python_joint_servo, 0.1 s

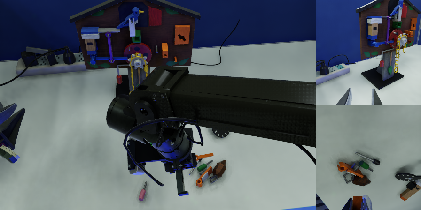R joints 53 114 95 -76 25 -32, 273 -65 109, 26 -32 -91, 96 -1 28, 9. L joints 18 91 21 83 55 -7, 363 272 187, 79 -60 9, -60 -80 -1, 20. Camera -43 22 618, 68 -6 -73, -9 -100 0
right.servo_j([0.924, 1.982, 1.654, -1.325, 0.436, -0.559])
right.gripper.move(0.009)
left.servo_j([0.318, 1.592, 0.363, 1.441, 0.960, -0.125])
left.gripper.move(0.020)

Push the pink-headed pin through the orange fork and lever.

right.servo_j([0.917, 1.909, 1.533, -1.120, 0.407, -0.329])
right.gripper.move(0.000)
left.gripper.move(0.019)
